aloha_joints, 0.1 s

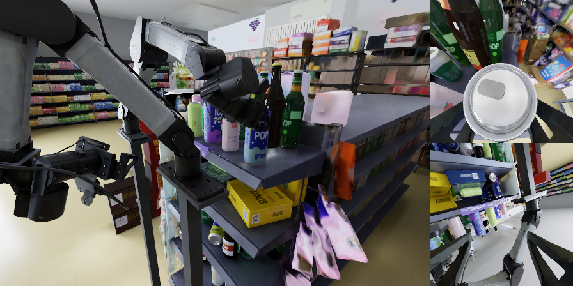R joints 163 131 59 -87 52 -2, -113 -56 276, 78 58 -22, -53 81 25, 94. L joints -81 134 112 -48 -56 -66, 217 -253 353, 85 -6 -53, -7 -100 0, 65. Camera -206 -600 482, 58 74 -34, 79 -61 0
[-1.413, 2.337, 1.960, -0.841, -0.974, -1.156, 0.67, 2.840, 2.289, 1.027, -1.518, 0.907, -0.031, 0.95]

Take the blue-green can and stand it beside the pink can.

[-1.411, 2.345, 1.949, -0.828, -0.981, -1.152, 0.24, 2.840, 2.289, 1.027, -1.518, 0.907, -0.031, 0.96]
